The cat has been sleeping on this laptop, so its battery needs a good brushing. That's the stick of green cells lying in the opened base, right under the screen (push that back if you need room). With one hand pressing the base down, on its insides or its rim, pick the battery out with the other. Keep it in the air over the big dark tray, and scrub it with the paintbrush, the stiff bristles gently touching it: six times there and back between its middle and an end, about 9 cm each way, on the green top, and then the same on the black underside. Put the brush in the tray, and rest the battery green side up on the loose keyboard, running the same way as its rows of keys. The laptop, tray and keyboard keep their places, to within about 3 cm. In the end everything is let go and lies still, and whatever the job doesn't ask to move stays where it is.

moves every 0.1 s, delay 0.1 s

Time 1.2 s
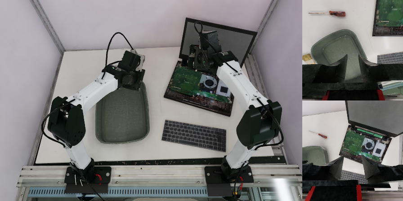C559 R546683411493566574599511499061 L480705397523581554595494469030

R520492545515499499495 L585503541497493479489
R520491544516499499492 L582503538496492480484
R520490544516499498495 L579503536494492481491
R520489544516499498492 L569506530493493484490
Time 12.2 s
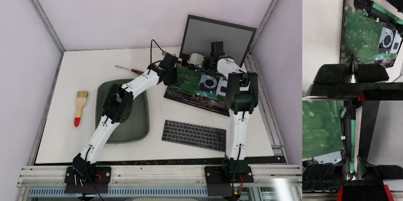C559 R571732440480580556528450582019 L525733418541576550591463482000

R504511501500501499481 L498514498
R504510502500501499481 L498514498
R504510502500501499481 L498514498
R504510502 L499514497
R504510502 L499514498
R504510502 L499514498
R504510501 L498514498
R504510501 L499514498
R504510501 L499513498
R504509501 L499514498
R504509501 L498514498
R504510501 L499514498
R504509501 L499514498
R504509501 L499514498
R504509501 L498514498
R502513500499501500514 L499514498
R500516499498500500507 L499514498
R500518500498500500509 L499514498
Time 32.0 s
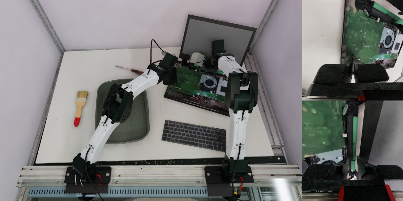C559 R572732440481583552529455584028 L525733419539577551592464482000

R491492502 L501507496
R491492502 L501507497
R491491503 L501507497
R491492503 L501507497
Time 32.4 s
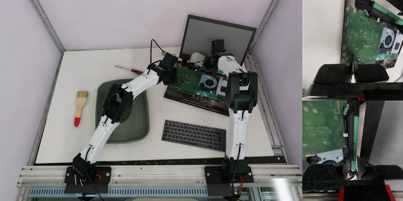C559 R571732440480584551530455584028 L525733419539577551592464482000

R493495502 L501507496
R496499500 L501507497
R499502498 L501507497
R501502499 L501507496
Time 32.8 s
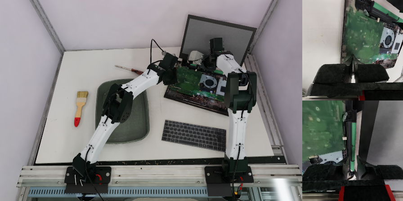C559 R569730440479583551530455584028 L525733419539577551592464482000

L501507497
L501507496
L501507497
L501507497
L501507496
R501503500 L501507497
R502506501499500500500 L501507497
R502509502 L501507497
R502511502 L501507497
R503510504 L501507496
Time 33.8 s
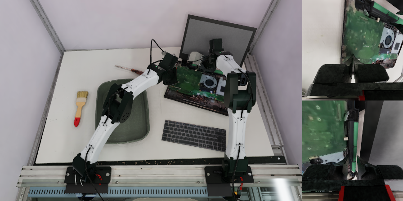C559 R569732440479584550530457585028 L525733419540577551592464482000

R503510505 L501507496
R503513505 L501507496
R503516506 L500507497
R503519506 L500507496
R503521507 L501507496
R502522507 L501507496
R502522506 L500507496
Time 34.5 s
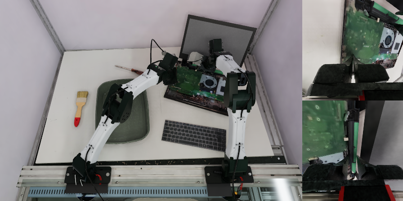C559 R569733442479583551530455584028 L525733419540576551592464482000

R502517502499500500472 L500507496
R503514498498500500472 L500507496
R502511498498500500475 L500507496
R502508497498500500475 L500507496
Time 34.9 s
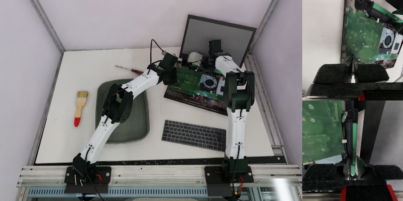C559 R569734442479583552530455584025 L525733419540576551592464482000

R502508497498500500475 L500507496
R502508497 L500507496
R502508497 L500507496
R502508497 L500507496
R502508497 L500507496
R501508497 L500507496
R501508497 L500507496
R501508497 L500507496
R501508497 L500507496
R500508497 L500507496
R501508497 L500507496
R501508497 L500507496
R501508497 L500507496
R500501495 L500507496
R500494493499500500490 L500507496
R500490491 L500507496
R501486488 L500507496
R501483487 L500507496
R502479485499500500476 L500507496
R501476482499500500476 L500507496
R502472480499500500476 L500507496
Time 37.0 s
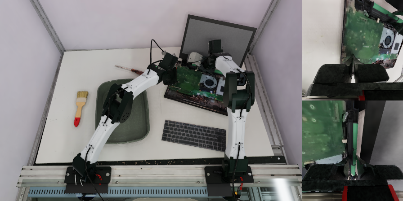C559 R569734442479583551530455584024 L525733419540576551592464482000

R501468480 L500507496
R501465479 L500507496
R501465478 L500507496
R501466479 L500507496
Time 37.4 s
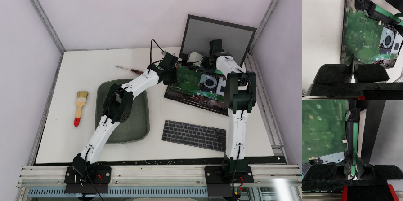C559 R569732438479584549530457585024 L525733419540576551592464482000

R501468485 L500507496
R501468493505500500490 L500507496
R501469497506500500490 L500507496
R501469500507500500490 L500507496
